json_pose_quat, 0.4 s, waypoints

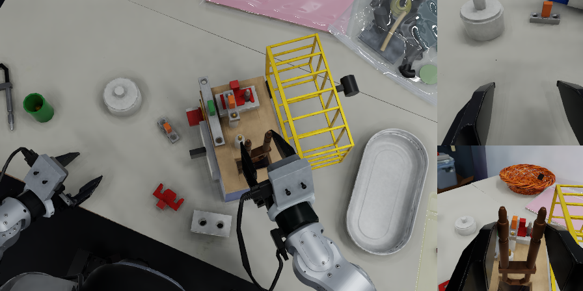R 295 -36 244, 71 68 -18, 70 -71 2, 40. L 200 233 41, 82 -34 -47, -38 -93 1, 55. Camera 101 -53 940, 24 9 -97, 37 -93 0
{"right": {"position": [0.295, -0.036, 0.244], "rotation": [0.233, -0.709, -0.297, -0.596], "gripper": 0.040}, "left": {"position": [0.200, 0.233, 0.041], "rotation": [0.104, 0.840, -0.163, 0.506], "gripper": 0.055}}

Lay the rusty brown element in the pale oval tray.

{"right": {"position": [0.277, -0.040, 0.240], "rotation": [0.191, -0.716, -0.431, -0.514], "gripper": 0.000}, "left": {"position": [0.202, 0.299, 0.037], "rotation": [0.018, 0.858, -0.023, 0.513], "gripper": 0.056}}
